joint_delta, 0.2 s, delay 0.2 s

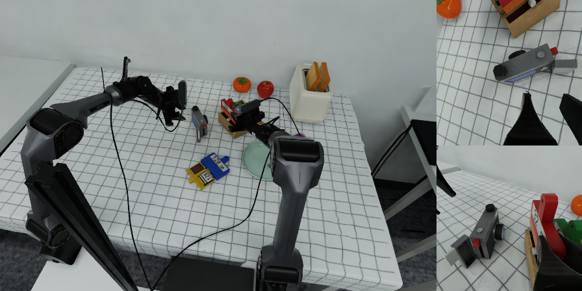R joints 3 117 -64 -55 -45 36, 506 -135 122, 72 63 -29, 66 -75 -1, 14. L joints -20 116 -95 -23 42 75, 472 62 126, 40 -41 -82, -92 -19 -35, 36. Camera -158 -172 766, 61 9 -78, 16 -99 1

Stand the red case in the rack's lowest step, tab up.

R495502500507478481486 L531601340445582388501
